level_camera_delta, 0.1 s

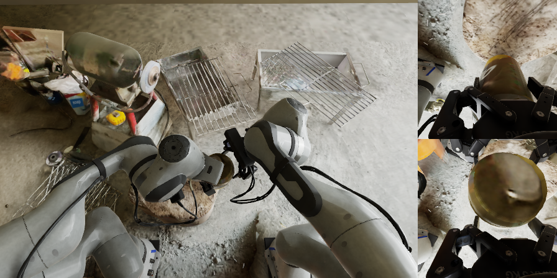R 75 820 360, -48 86 -14, -43 -10 90, 88. L -5 817 320, 20 96 18, -42 -9 90, 88. Camera 1158, 1 87 50, 100 -1 0

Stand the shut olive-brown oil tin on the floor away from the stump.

R523495497498498502500 L545495509501498496500
